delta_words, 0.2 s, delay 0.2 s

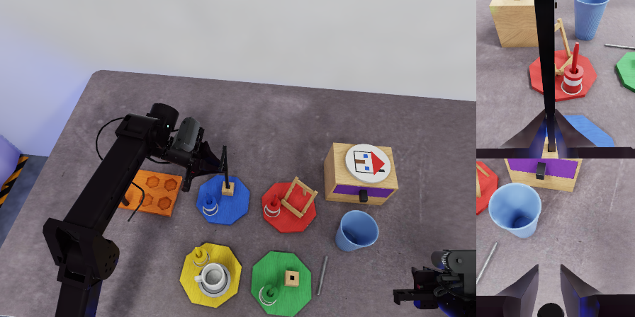R 326 581 103, 0 82 57, 100 -1 2, 20. L -45 650 357, 87 47 -13, -14 0 -99, 8. Camera 782, -1 86 51, 100 1 0

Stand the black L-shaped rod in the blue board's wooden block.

R right 0 tipaway 0 open 1 L down 11 tipaway 1 close 8
